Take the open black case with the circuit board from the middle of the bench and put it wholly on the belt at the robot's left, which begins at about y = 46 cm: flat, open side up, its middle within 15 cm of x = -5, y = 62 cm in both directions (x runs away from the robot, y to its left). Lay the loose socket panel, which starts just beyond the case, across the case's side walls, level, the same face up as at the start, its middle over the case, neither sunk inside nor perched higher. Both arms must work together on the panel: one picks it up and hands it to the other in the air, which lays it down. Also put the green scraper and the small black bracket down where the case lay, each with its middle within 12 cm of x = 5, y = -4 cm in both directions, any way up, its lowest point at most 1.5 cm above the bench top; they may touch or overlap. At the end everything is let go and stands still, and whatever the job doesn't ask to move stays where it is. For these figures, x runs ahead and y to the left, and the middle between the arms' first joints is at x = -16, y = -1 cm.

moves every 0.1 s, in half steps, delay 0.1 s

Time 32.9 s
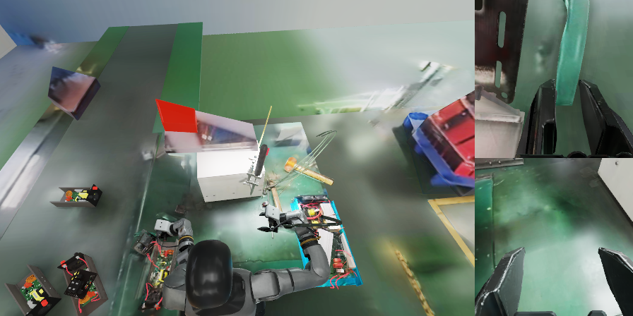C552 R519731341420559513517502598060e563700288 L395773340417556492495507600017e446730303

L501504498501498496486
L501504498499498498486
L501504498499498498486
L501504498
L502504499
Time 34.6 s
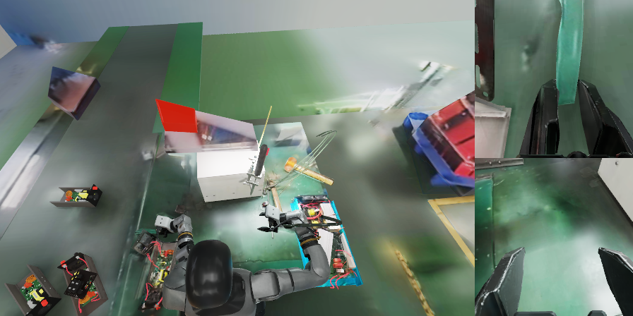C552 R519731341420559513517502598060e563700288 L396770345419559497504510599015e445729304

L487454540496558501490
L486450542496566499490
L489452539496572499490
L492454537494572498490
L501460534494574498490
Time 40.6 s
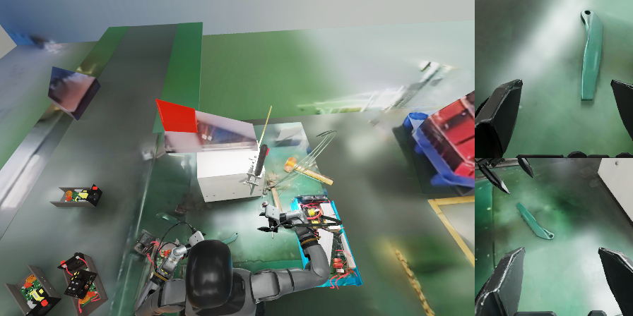C552 R519731341420559513517502598060e563700288 L461761331561559552564502423073e416728267

L379478608495434511500
L371484605493436510500
L369490599491442510500
L370492595490446507500
L381498583490454506500
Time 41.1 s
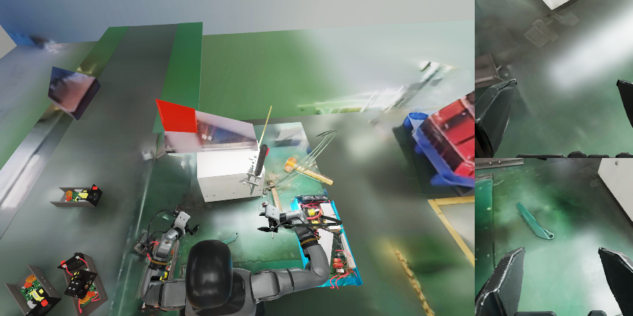C552 R519731341420559513517502598060e563700288 L434756356525564572592508461078e418728280

L393506572493462504500
L419524554495472505500
L444536545495482505500
L471538529497490503500
L484532520
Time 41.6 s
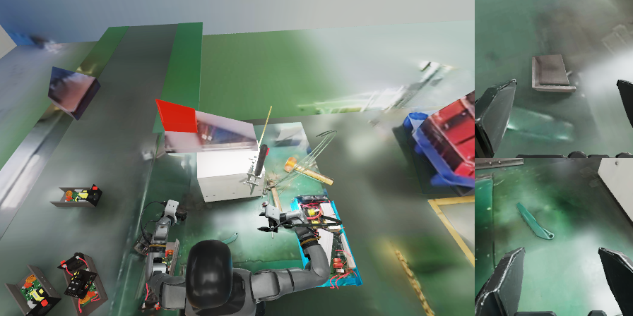C552 R519731341420559513517502598060e563700288 L420760368510568573597508478078e419725291

L493516510
L495500509
L496492507
L498490508
L498490508
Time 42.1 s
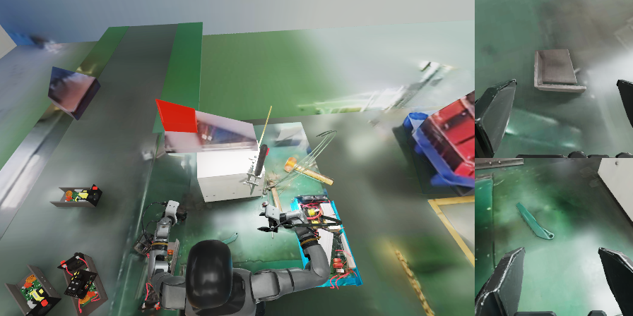C552 R519731341420559513517502598060e563700288 L419764368509569572597508479078e421726292

L498492508
L496494505
L497496503
L499496502
hold
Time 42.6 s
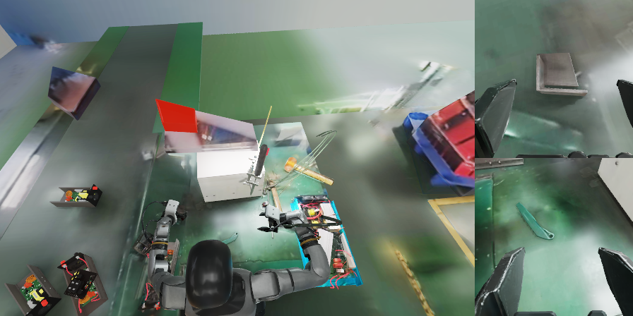C552 R519731341420559513517502598060e563700288 L419763369509568573597509479078e421725293

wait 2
L499512504
L498524508
L494544513
L496556513500498500500
L497552512
L496542507
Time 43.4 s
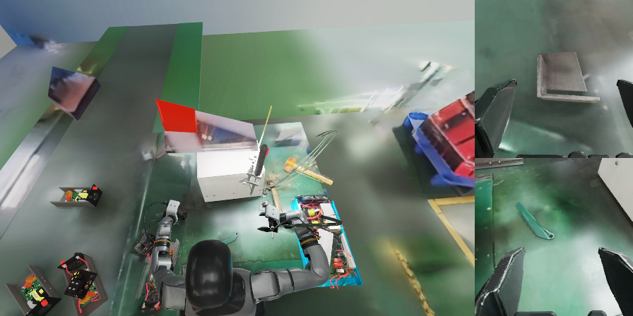C552 R519731341420559513517502598060e563700288 L418769372508567573598509480078e423726296

L498524501
L501516498
L504506499498500499460
L505506497498500499460
L505506497498500499460
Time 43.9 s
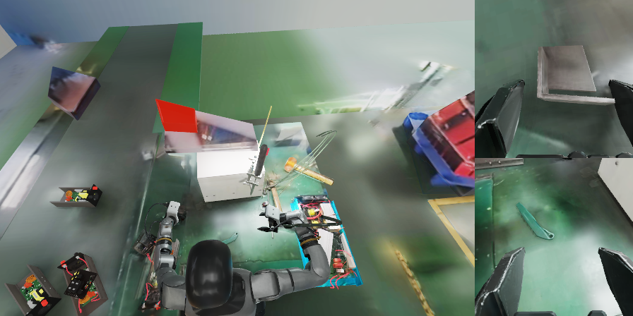C552 R519731341420559513517502598060e563700288 L417773373507567573598510481058e425725298

L504504499498502499460
L502504499498500499460
L502504499498500499460
L502504499
L502504499
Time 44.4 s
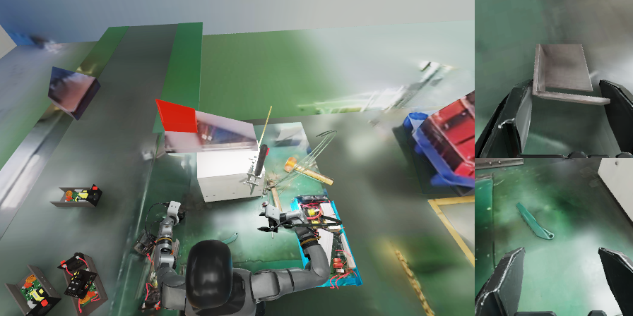C552 R519731341420559513517502598060e563700288 L417773373507568573598510481050e425725298

L502504499
L502502499
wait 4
L501486496
L502470492
L515450483502510501490
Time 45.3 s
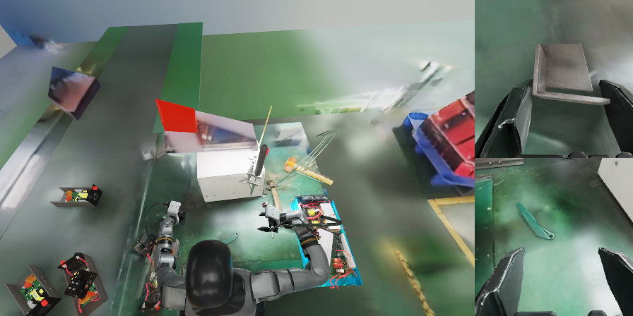C552 R519731341420559513517502598060e563700288 L418773371507570571598510480050e424725297

L526434482504518499490
L555434474507536498490
L579446464505550497490
L601460451503564497490
L612468446503572497490
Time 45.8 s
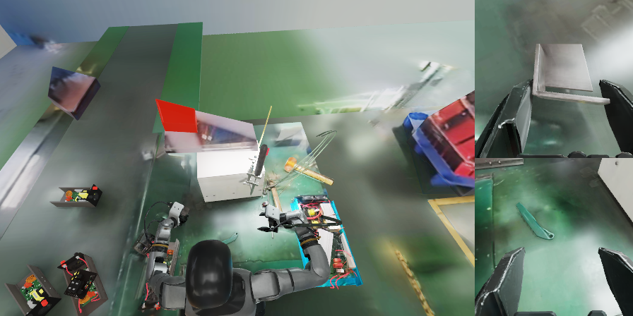C552 R519731341420559513517502598060e563700288 L427764365523570568591510459050e419726290

L617472443503576497490
L616474441505578497490
L606480440505576497490
L598486440504574499490
L577498449506566500490
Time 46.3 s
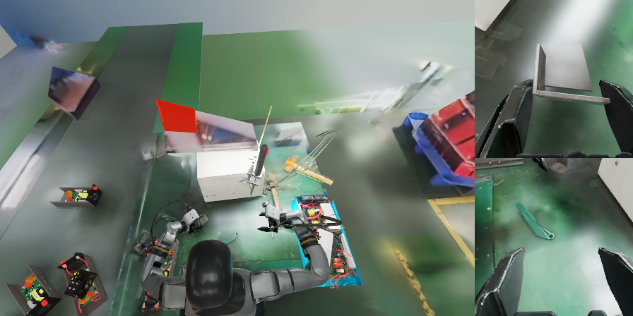C552 R519731341420559513517502598060e563700288 L452760351558569543555506417050e416724288

L560508454508562500490
L534526468506546500490
L519540476506536500490
L505544489506520500490
L501540498506510500490
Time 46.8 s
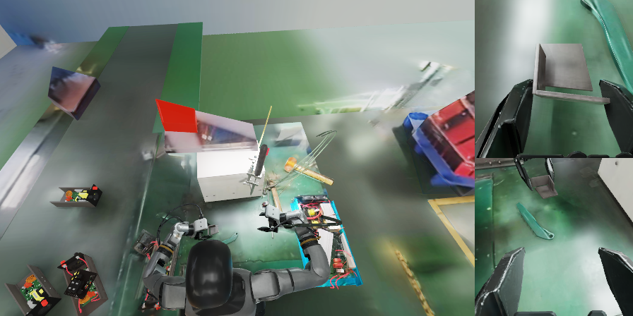C552 R519731341420559513517502598060e563700288 L464767342571568518518507402050e419725290

L495528505504502499490
L494522507
L492512506
L494504507
L494496507
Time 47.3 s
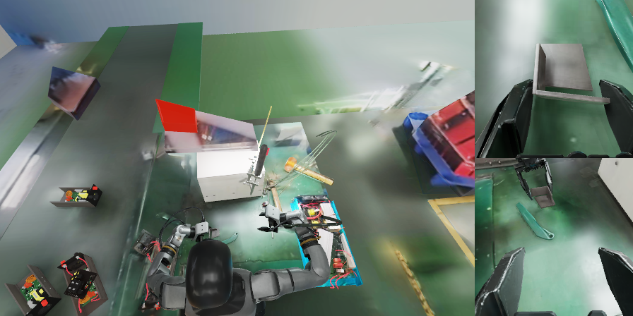C552 R519731341420559513517502598060e563700288 L463772341572568517517507402050e421727290

L496496507
L498494508
L496494507
L496494505
L496494505
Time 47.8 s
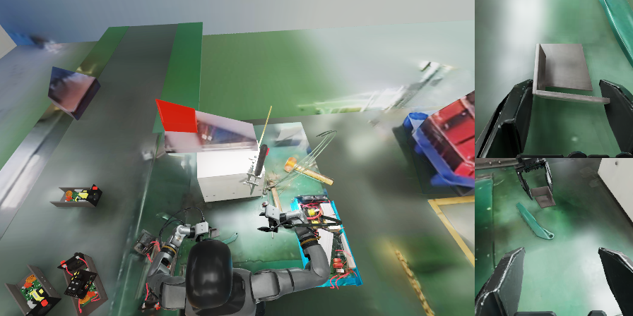C552 R519731341420559513517502598060e563700288 L463772342572567518517508402050e421727290

L497496503
hold
hold
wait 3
L500502500500500500522
L500502500500500500522
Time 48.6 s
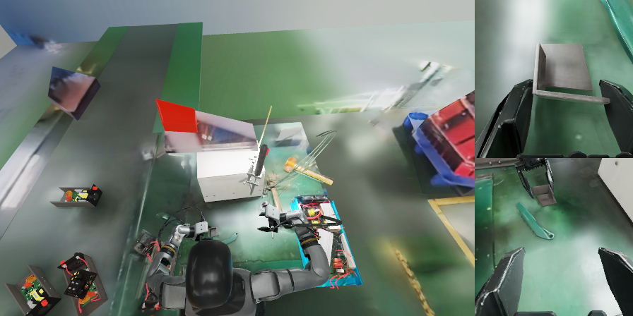C552 R519731341420559513517502598060e563700288 L463772342572567519517509402051e421727290

L500502500500500500518
hold
hold
hold
hold
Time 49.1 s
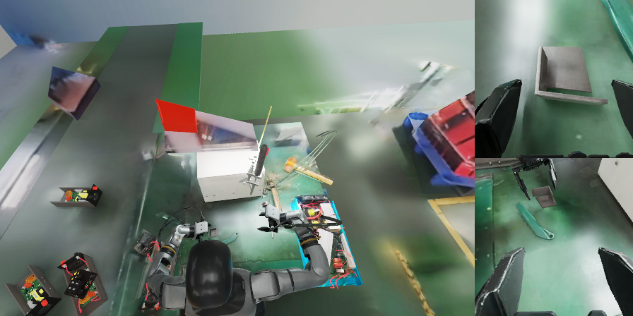C552 R519731341420559513517502598060e563700288 L463772342572567519517509402070e420727290

L499488498
L497476497
L492450498
L490430497
L484416498493500496500
L482410497489500495500
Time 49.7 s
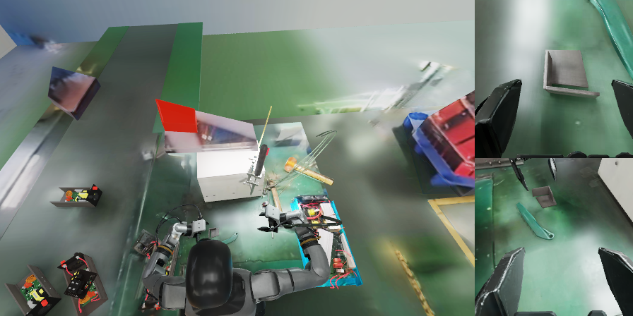C552 R519731341420559513517502598060e563700288 L460764342570568519517510402070e417724289

L479416500485500494500
L479424500485500494500
L485442500489500495500
L488456499493500496500
L496474499
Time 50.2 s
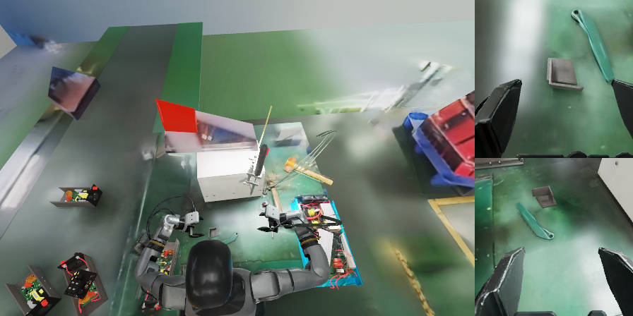C552 R519731341420559513517502598060e563700288 L456749342572568513517500402070e413717291

L498484501
L499490502
L499490504
L499490504
L499490504
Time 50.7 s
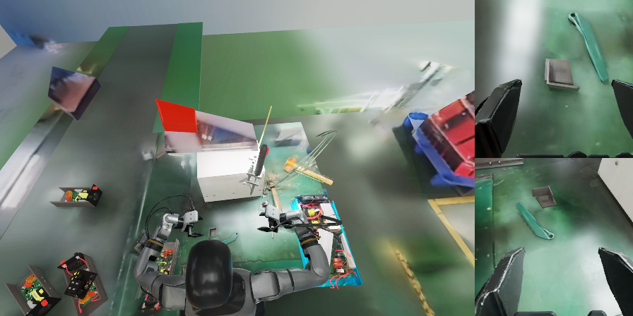C552 R519731341420559513517502598060e563700288 L455748342572568512517499401070e413717291

L499494502
L499496502
hold
hold
hold
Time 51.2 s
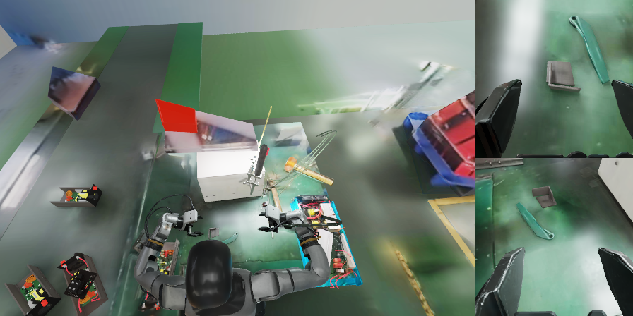C552 R519731341420559513517502598060e563700288 L455747342573567512517499401070e413716292

hold
hold
hold
hold
hold
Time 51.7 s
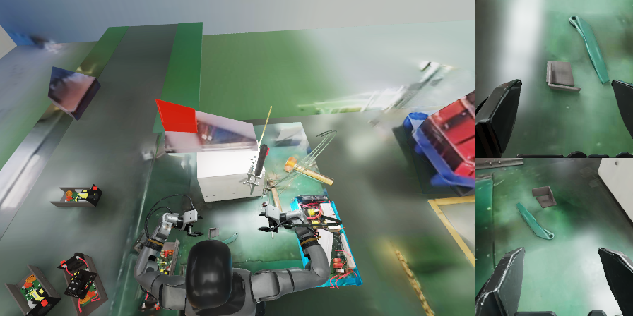C552 R519731341420559513517502598060e563700288 L455747342573567512517499402070e413716292

hold
hold
hold
hold
hold
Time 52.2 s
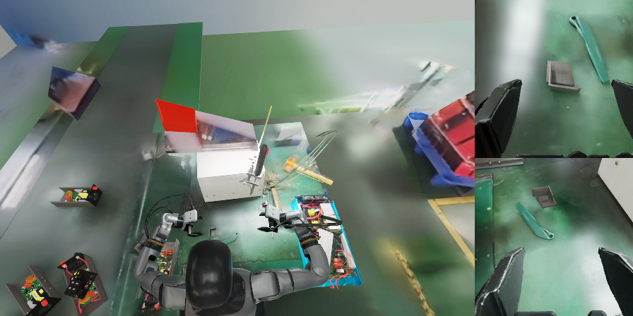C552 R519731341420559513517502598060e563700288 L455747342573567512517499402070e413716292

done
